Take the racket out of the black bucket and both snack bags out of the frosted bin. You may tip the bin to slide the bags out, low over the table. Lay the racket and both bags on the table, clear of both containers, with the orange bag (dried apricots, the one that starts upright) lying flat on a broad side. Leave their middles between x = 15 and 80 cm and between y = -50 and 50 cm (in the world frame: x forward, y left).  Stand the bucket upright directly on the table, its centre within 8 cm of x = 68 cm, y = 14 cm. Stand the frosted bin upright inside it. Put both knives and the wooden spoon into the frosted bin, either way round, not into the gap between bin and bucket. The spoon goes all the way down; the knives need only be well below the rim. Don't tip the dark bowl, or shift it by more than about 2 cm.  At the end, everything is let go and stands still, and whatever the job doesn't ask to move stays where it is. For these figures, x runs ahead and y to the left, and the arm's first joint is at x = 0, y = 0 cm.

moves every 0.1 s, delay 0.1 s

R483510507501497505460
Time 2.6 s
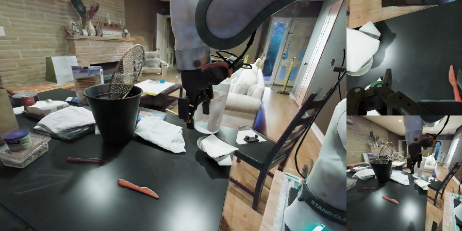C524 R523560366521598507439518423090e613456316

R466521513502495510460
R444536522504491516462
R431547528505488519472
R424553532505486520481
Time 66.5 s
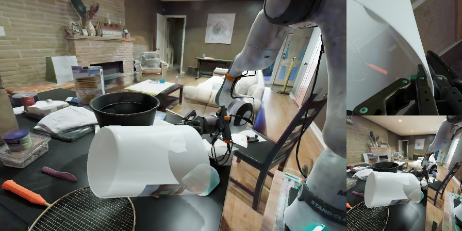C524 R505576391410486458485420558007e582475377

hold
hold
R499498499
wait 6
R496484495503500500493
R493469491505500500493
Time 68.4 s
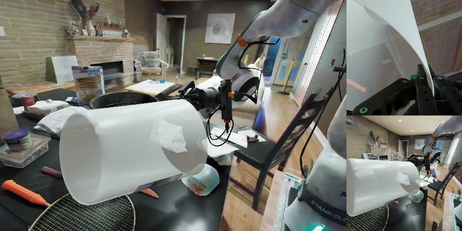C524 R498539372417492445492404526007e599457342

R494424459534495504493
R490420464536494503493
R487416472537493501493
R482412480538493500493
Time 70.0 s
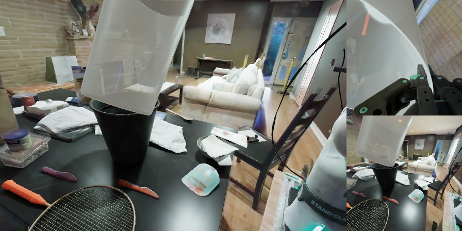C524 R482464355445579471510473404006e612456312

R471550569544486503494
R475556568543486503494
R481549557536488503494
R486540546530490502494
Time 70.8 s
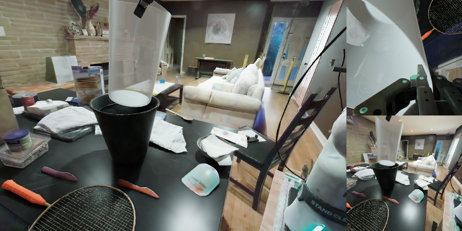C524 R475488378449586506525521406006e609456313

R496493510507497504494
R495494510507497503494
R495496509505498502494
R496498506503498501494
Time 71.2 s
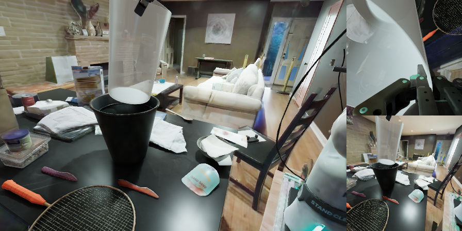C524 R475486380447584509526526407006e610456312

R497499503
R498500501
hold
hold
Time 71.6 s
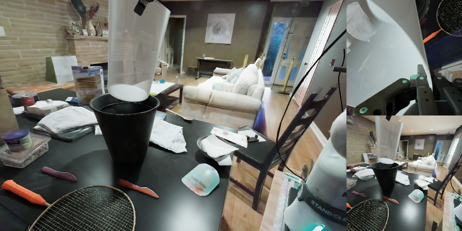C524 R475486380447584510527528408006e609456311

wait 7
R499498499
R499498499
R499498499
R491516503500499498494
R483534506499498494494
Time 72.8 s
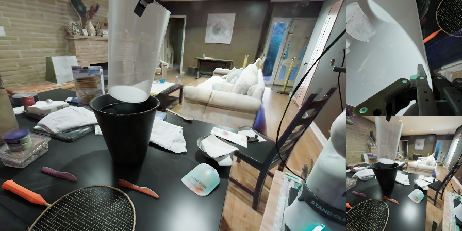C524 R474487381447584509528528408006e608456313

R473560511499496490494
R466579516498495487494
R464591519497496488494
R465596519496497489494
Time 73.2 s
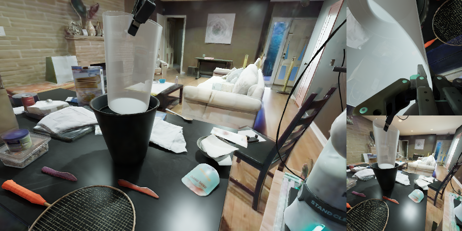C524 R467506383456589506535523409006e601455321

R470593518496499491494
R476589515497500492494
R484575509498501494494
R490563504499502496494
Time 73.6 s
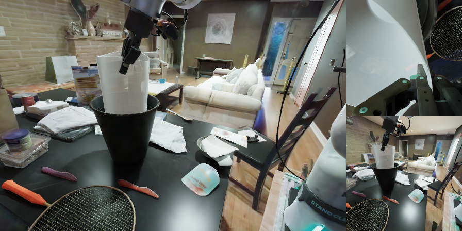C524 R458534389463593501539516409006e590456334

R496554500500502498494
R501550497
R504545496
R505541495
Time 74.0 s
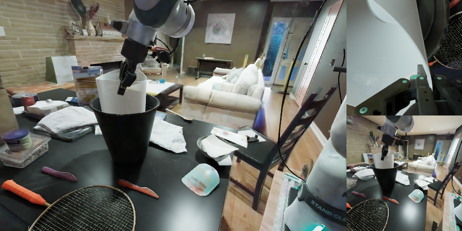C524 R456549390464593500538514409006e584458341

R505531495
R504524495
R504514495
R504508495
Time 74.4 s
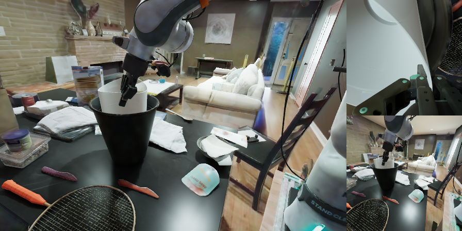C524 R457557390464593500538514409006e582459343

R504504495
R504502495
R504502495
R504502496
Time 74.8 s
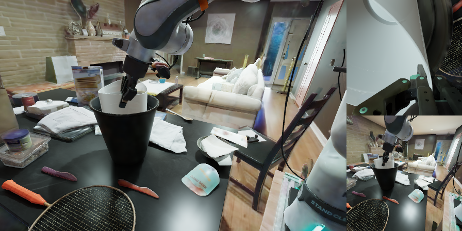C524 R457558389464593500538515409006e582459343

R504501497
R504500498
R505500499
R505500499
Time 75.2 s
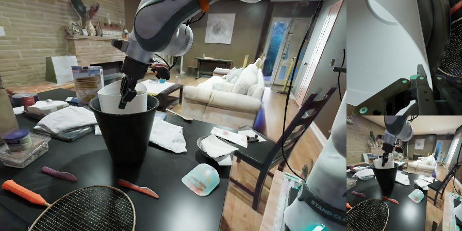C524 R457558389464593501537515409006e582459342

R504499500
R503499501
R502499501
R501499501
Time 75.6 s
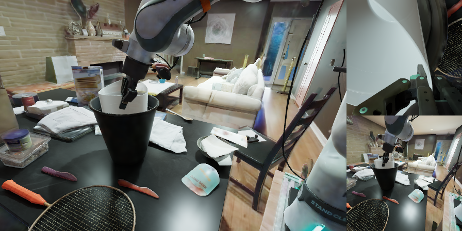C524 R457558388465593501537516408006e583459342

hold
hold
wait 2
R500499500499499499536
R500500500499499499536
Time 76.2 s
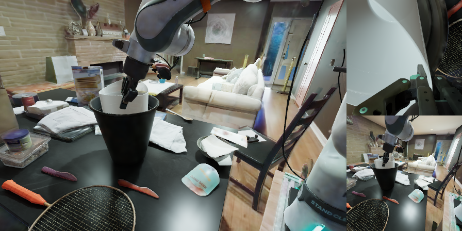C524 R458558389465593502537516408008e583459342

R500500500499499499534
R500502499499499499524
R499504499499499500515
R498504500499500500506
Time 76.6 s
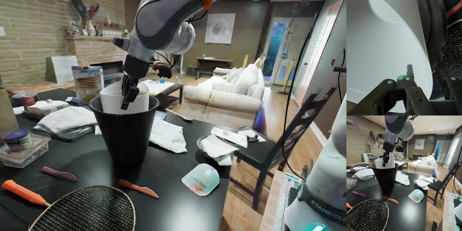C524 R458557389465594502537515408042e583459341

R498504500
R498504500
R498504500
R498503500
R498502500
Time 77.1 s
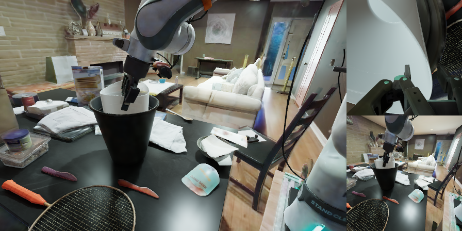C524 R458558389465594501537515408042e583459341

R497501500
R497500500
R497499500
R498499500
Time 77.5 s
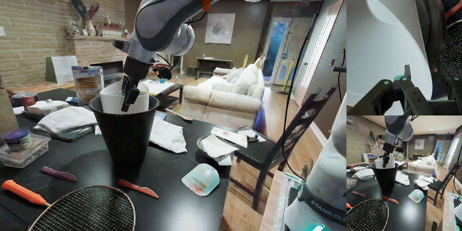C524 R458558389466594501537515408042e583459341

R501479500
R505459500
R517453486499509501500
R530452471497518501500
R542474453496531501500
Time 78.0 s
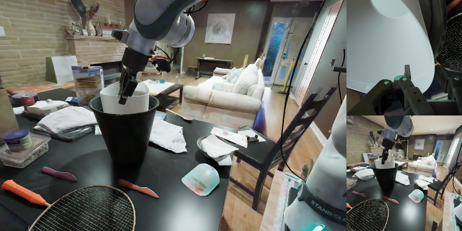C524 R457548387463593501532513406042e586458337

R551496439495539501500
R556526434494542501500
R558546436494542501500
R553569454495532500500
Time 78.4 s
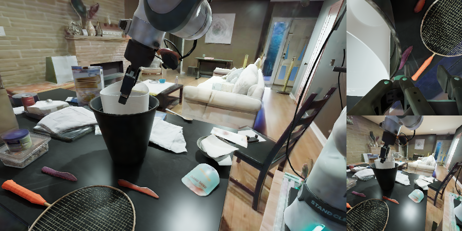C524 R466549368463593506496505400042e594455325

R547583470495522500500
R537592488496511499500
R528597497495504499500
R520591499496502500500
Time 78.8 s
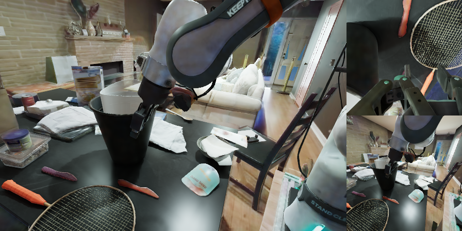C524 R477573360465593507481500402042e594456324

R515585497496501502500
R512568497498501504500
R512552497500503504500
R512537498501504505500
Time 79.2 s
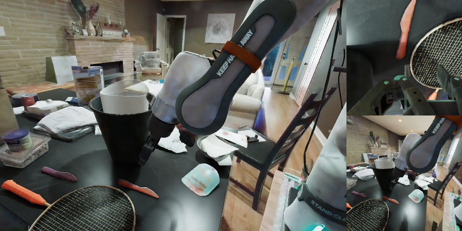C524 R480595360462593505480497402042e583458335

R511527496502505505500
R513522492503507507500
R514520490503508508500
R520523488505512512500
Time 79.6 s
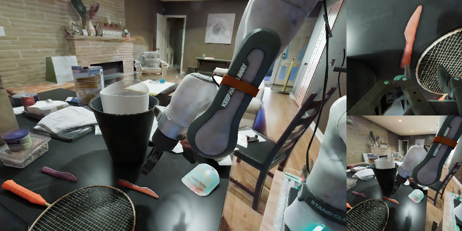C524 R482603360457590510475498403042e574462338

R525527490506516514500
R527529493507517514500
R526529493506516513500
R518521496504511509500
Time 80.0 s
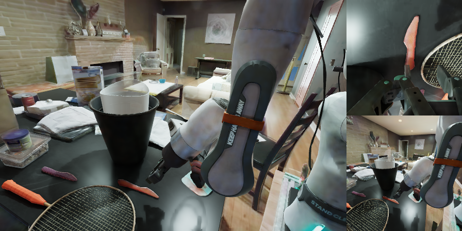C524 R488609357447582523461500408042e562468336

R511513498502507505500
R505504500500504503500
R501497501499502502500
R499494500
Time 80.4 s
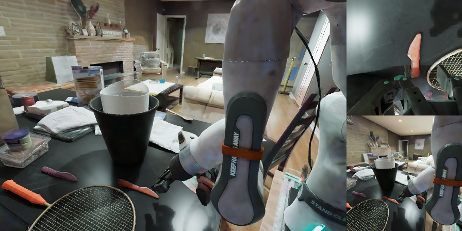C524 R491614357446580527457501410042e554473335

R500494500
R501495499
R502496499
R502496499
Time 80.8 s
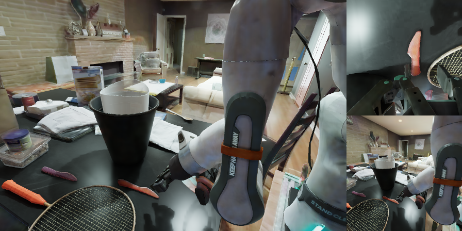C524 R490613357445579527455500411042e554473335

R502497499
R503498499
R503499499
R503500499
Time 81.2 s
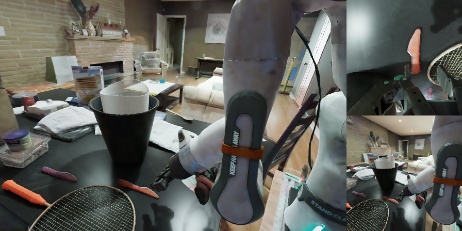C524 R490613357445579527455500411042e554473335

R502500499
hold
hold
hold
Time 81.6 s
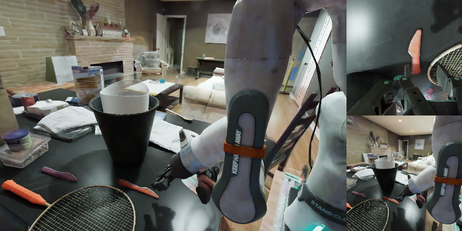C524 R491612357445579527456500410042e555473335

hold
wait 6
R492512504501500501500
R485523509501499501500
R481533512
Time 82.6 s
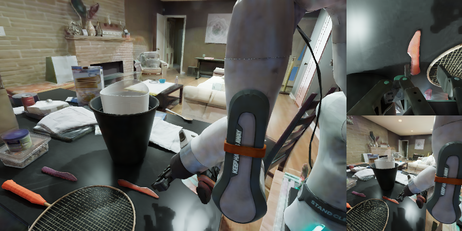C524 R490613357445579526456499410042e554474336

R480541516502499502500
R484542515502500502500
R489541511502500502500
R493536508502500502500
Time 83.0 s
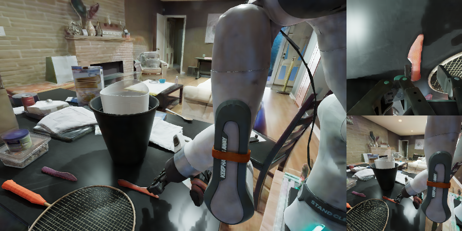C524 R487621360445580525457499410042e548480339

R494529505502500502500
R495524505502500502500e476531497
R495521505503500502500e478528495
R496516505503500502500
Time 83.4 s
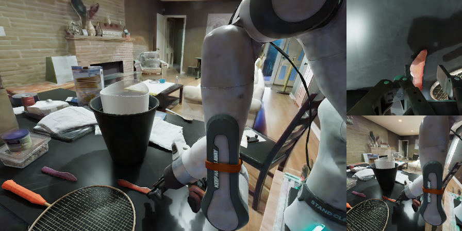C524 R486627360445580525457498410042e543486341

R496513503503500502500
R496510502503500502500
R496508503503500502500
R497507503503500502500
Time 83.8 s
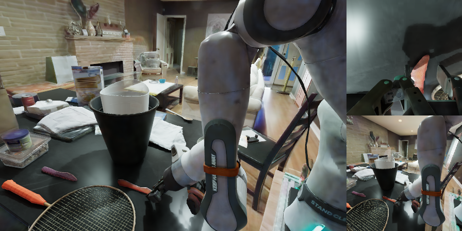C524 R486629360445580525457498410042e541488341

R497506503503500502500
R498507502
R499506501
R499504501
